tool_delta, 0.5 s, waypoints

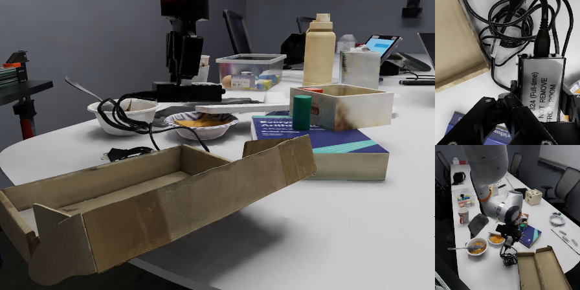R -63 98 602, -9 100 -2, -32 -1 95, 46. Camera 210, 0 30 96, 100 0 0

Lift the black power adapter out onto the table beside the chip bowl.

R461493527500499500460
